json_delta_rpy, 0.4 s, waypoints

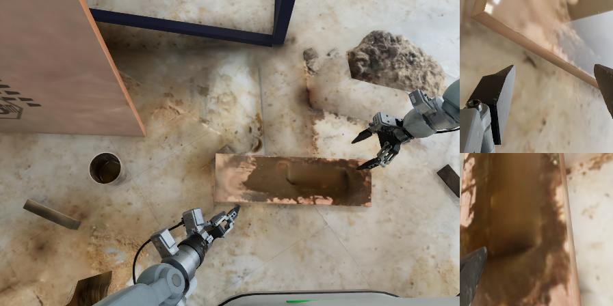R 387 -148 61, -26 66 -70, 91 -7 -40, 87. L 250 194 54, 57 -52 -64, 17 -69 70, 53. Camera 157 198 1125, 23 -1 -97, -4 -100 0

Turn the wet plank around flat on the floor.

{"right": {"position": {"x": -6.5, "y": 0.6, "z": -34.2}, "rotation": {"roll": 0.2, "pitch": 0.2, "yaw": 0.2}, "grip": 0.57}, "left": {"position": {"x": 8.8, "y": -1.9, "z": -34.7}, "rotation": {"roll": -0.1, "pitch": -0.1, "yaw": -1.3}, "grip": 0.00}}
